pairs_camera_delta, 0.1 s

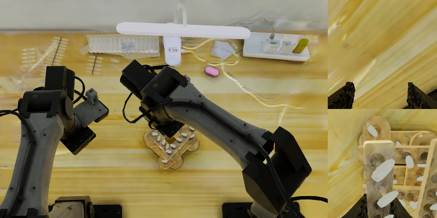R -1 37 880, 0 30 96, 72 67 -21, 22. L -216 70 874, 0 31 95, 72 66 -21, 54. Camera 967, 0 -30 -96

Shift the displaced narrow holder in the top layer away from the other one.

R: position x=+1 y=+2 z=-2 rotation rx=-0.4 ry=+0.4 rz=-0.6 grip=-11 | L: position x=+0 y=+0 z=+0 rotation rx=+0.1 ry=+0.0 rz=+0.0 grip=+1
